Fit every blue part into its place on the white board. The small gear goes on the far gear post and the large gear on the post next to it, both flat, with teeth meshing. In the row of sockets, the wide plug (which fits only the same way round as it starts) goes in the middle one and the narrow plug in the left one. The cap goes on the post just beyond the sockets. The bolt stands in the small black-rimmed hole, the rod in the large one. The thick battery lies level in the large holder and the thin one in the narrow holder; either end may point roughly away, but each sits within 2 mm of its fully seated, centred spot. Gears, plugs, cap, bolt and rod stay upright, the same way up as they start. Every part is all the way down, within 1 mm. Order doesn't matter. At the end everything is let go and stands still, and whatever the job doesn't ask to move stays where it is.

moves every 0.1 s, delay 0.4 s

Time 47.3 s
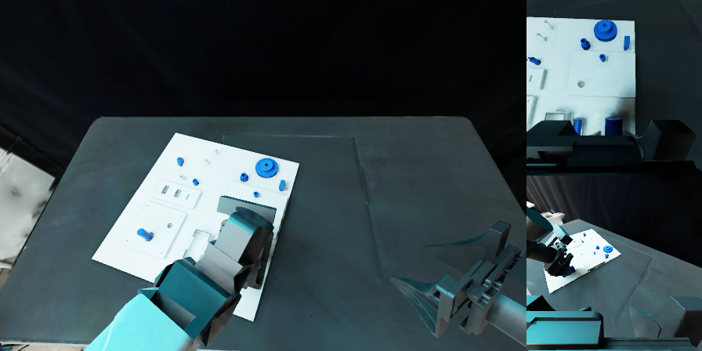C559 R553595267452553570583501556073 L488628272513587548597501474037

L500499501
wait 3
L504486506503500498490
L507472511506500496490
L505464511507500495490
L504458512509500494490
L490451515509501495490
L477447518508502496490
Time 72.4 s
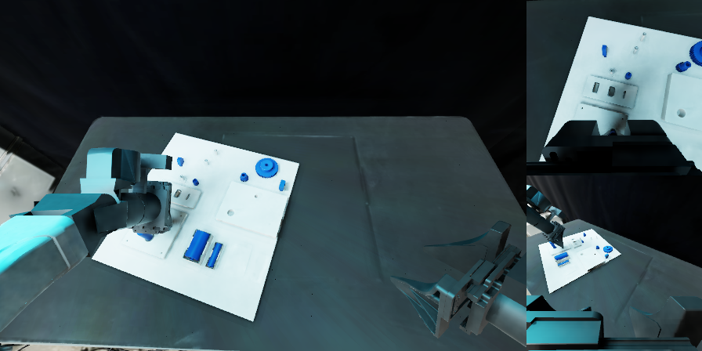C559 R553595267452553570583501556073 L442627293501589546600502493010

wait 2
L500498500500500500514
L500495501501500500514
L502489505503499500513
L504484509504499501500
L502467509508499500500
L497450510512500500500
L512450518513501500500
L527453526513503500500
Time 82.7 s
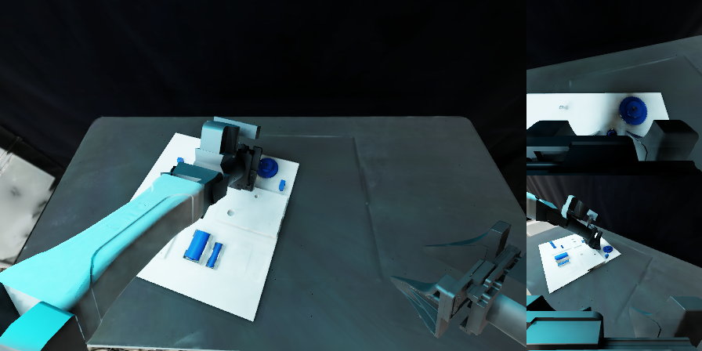C559 R553595267452553570583501556073 L485629326524571566595498468039

L499502499499499500483
L499502499
L499502499
L499502499
L499502499
L499502499
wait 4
L499490504502499500490
L499479509505499500490
L500461510507499499490
L500443511509500497490
L488443521509496499490
L477444532509493500490
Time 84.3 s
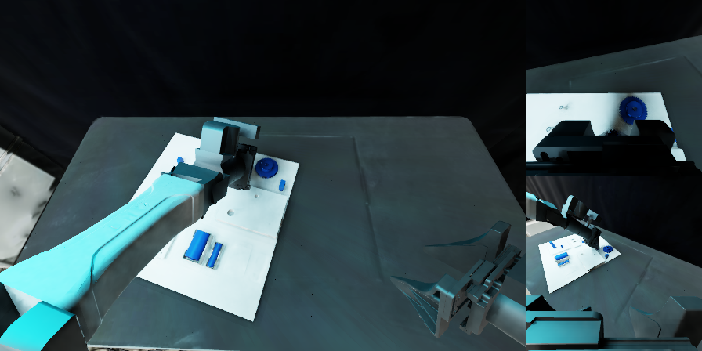C559 R553595267452553570583501556073 L485630326524571566595498468018

L479448533510493500490
L470456536509492501490
L466470533505491502490
L468475532505492501490
L465477534505492501490
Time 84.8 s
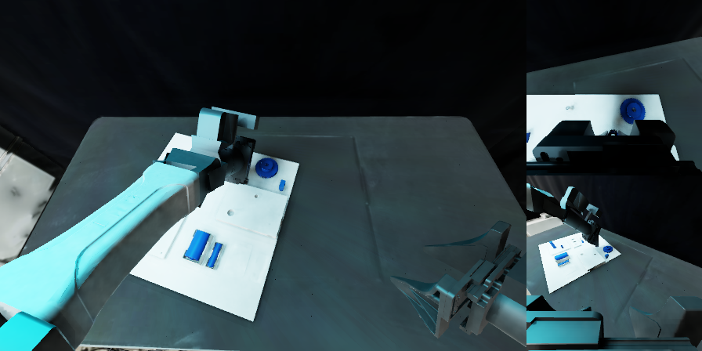C559 R553595267452553570583501556073 L483622328523572565595498469018

L466477534505492501490
L468477535506492501490
L477480525506494501490
L485489517505497501490
L490496512504498500490
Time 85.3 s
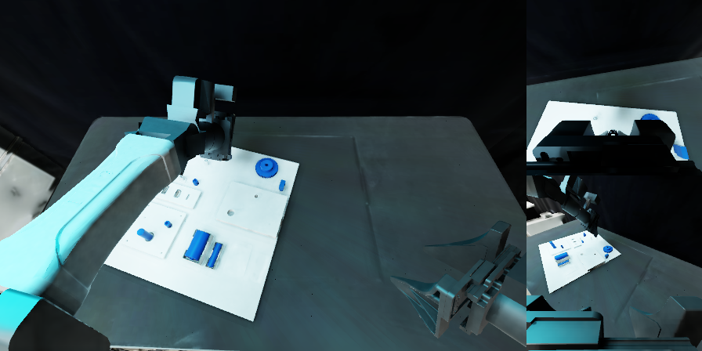C559 R553595267452553570583501556073 L472616338515573567598499479018

L492500511503499500490
L491500512503499500490
L491497512504499499490
L492493512505499499490
L494490512506499499490
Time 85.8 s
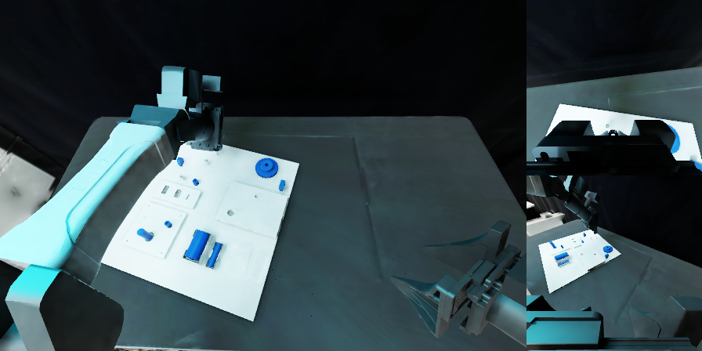C559 R553595267452553570583501556073 L466617343511573567599500483018

L494490510506499500490
L495494508504499500490
L494500505
L495500504
L495500504
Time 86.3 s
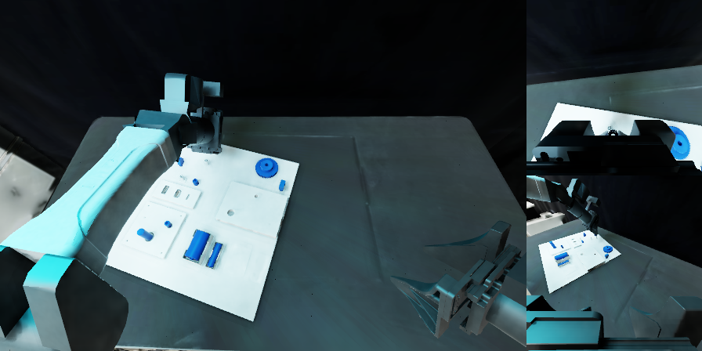C559 R553595267452553570583501556073 L465621344511574567599500484018

L495500503
L495500504
L495499504
L495499504
L495498504
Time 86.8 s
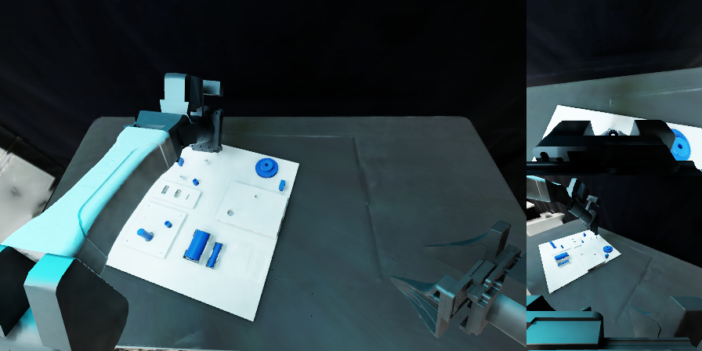C559 R553595267452553570583501556073 L465621345511573568599500484018

L495497504
L495497504
L495498503
L495499501
L496499501
L497499501
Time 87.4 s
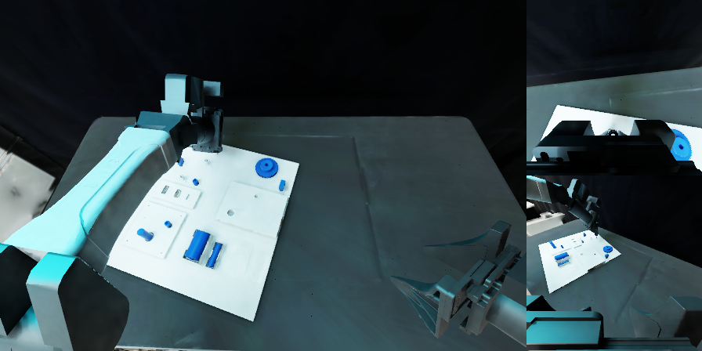C559 R553595267452553570583501556073 L465621346511572568599500484018

L497498501
L497498501
L497498501
L497498501
L497498501
L497498501
L498498501
L498498501
L499498501
L499498501
L499498500
L499498501
L499498500
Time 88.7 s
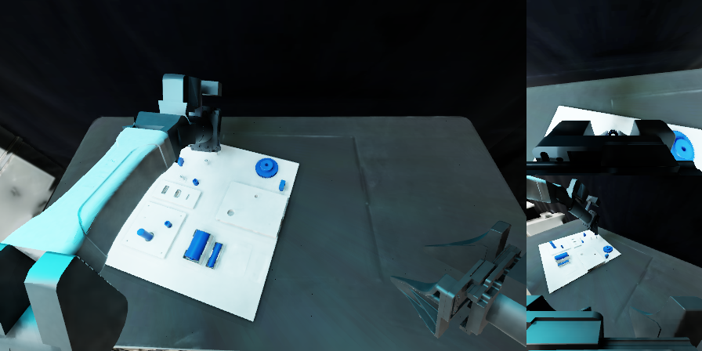C559 R553595267452553570583501556073 L464621346511572569599500485018

L497498501501500501490
L495498502502499502490
L495498502
L495498500
L496496500
L496494501
L496493501
L496493501
L496493501
L496493501
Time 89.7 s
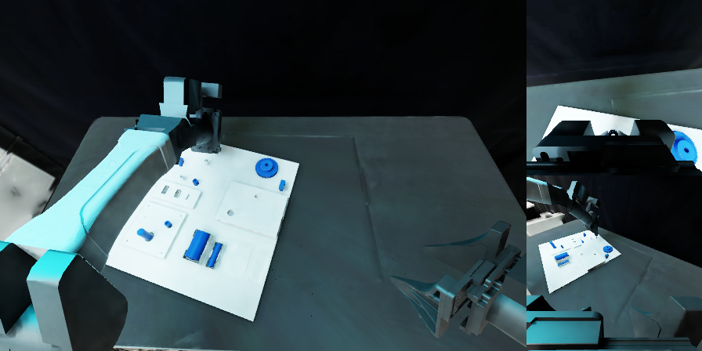C559 R553595267452553570583501556073 L464622346510572569599500485018

L496493501
L496494501
L496494501
L497494501
L497494501
L497494501
L497494501
L497494501
L497494501
L498494501
L499494501
L499494501
L499494501
L500494501
L499494501
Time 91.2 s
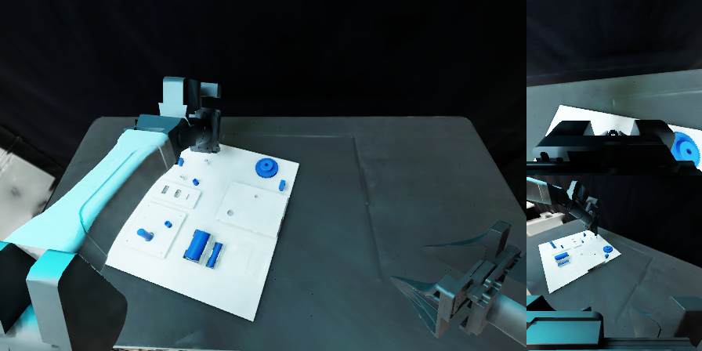C559 R553595267452553570583501556073 L463622346509572569599501486018

L499494501
L500494501
L499496502
L499498503502501502490
L499501503501501502490
L499505501
L500506500
L500509499498501501490
L500512498497501501490
L500514498497501501490
L500516498497501501490
L500519498496501501490
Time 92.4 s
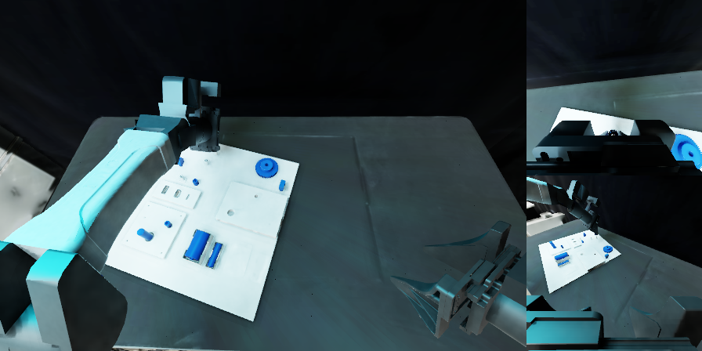C559 R553595267452553570583501556073 L463622347509570570599502486018

L500520498496501501490
L500521498496501501490
L500519498496501501490
L500518498496501501490
L500518498496501501490
L500521497496501501490
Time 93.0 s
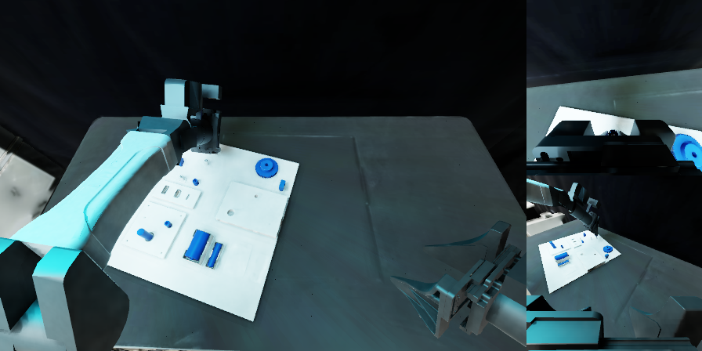C559 R553595267452553570583501556073 L463624347509572569599502486018

L500523497496501501490
L499525497495501502490
L499525496495500502490
L499522496495500502490
L498520496495500502490
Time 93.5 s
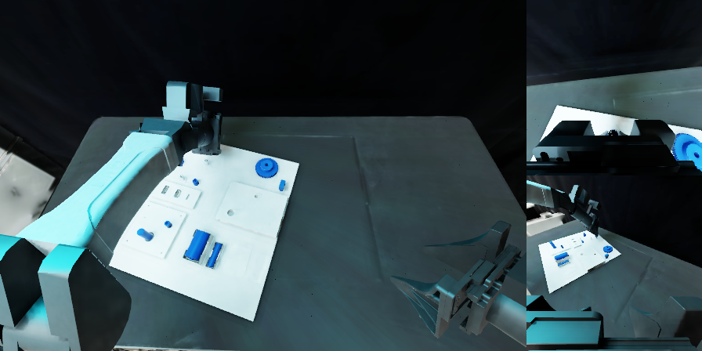C559 R553595267452553570583501556073 L463626347509572569599502485018

L499521496495500502490
L500500500500500500490
L500500500
hold
hold
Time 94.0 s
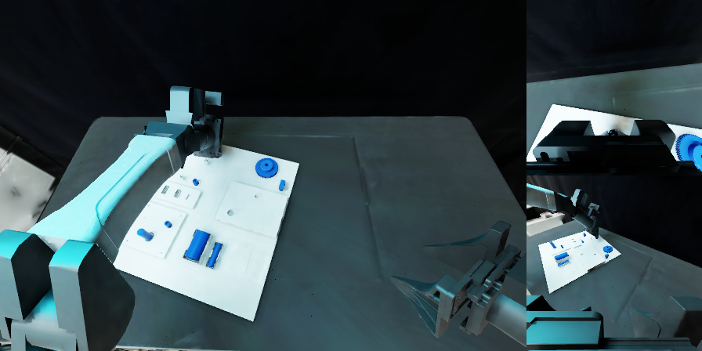C559 R553595267452553570583501556073 L463629347509573567599502485018

L500499499500500500515
L500498499500500500515
L505487499501501500514
L510476498503502500500
L505460503506501499500
L499444508510500499500
L510442499509502499500
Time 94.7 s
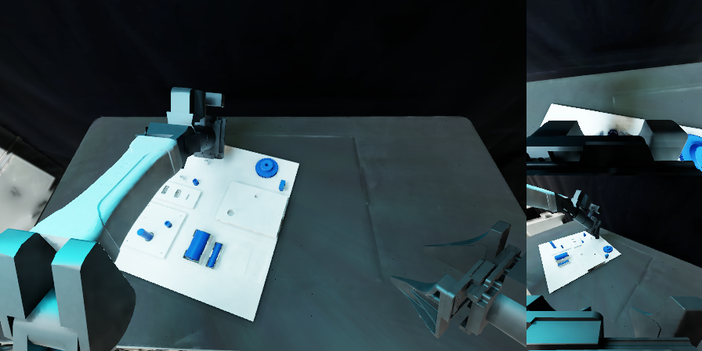C559 R553595267452553570583501556073 L463630347509573567599502485033

L523442490507505499500
L523451488505505499500
L531463482504507499500
L539473478503509499500
L539478477503509499500
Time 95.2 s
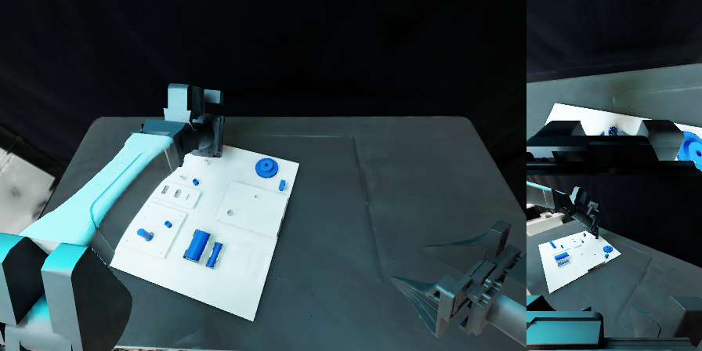C559 R553595267452553570583501556073 L463625346509573568599502485031

L541474476504509498526
L540470474505510498526
L535469477505508498513
L537471476504508496500
L537475476503507496500
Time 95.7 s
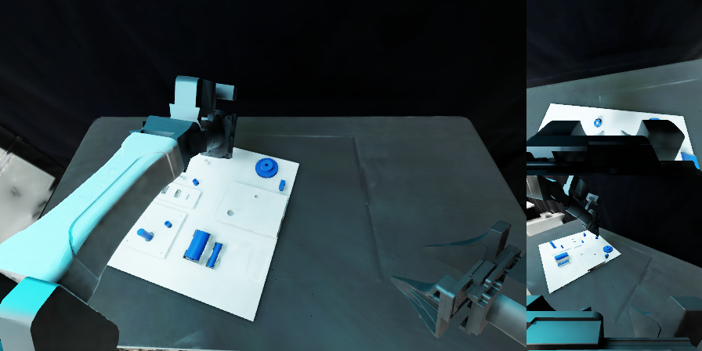C559 R553595267452553570583501556073 L474618339514572568597502478038

L536478475502507495500
L530487479502506496500
L522493484501505497500
L515498487500504498500
L513498489500504498500
